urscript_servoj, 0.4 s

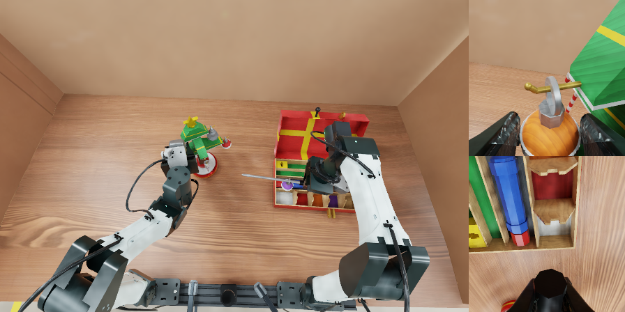R joints -1 98 87 -78 -11 95, 313 -233 166, 3 22 -98, -99 12 0, 17. L joints -25 87 33 43 -34 -8, 412 168 205, 97 19 -15, 19 -98 1, 37. Camera 54 -19 862, 45 2 -89, 3 -100 -1
servoj([-0.0252, 1.7070, 1.5157, -1.3626, -0.1937, 1.6504]) # right
rq_move(210) # right
servoj([-0.4277, 1.5245, 0.5794, 0.7446, -0.5882, -0.1469]) # left
rq_move(155) # left

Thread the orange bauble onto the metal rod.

rq_move(255) # right
servoj([-0.4156, 1.4765, 0.5777, 0.6980, -0.5753, -0.1436]) # left
rq_move(160) # left
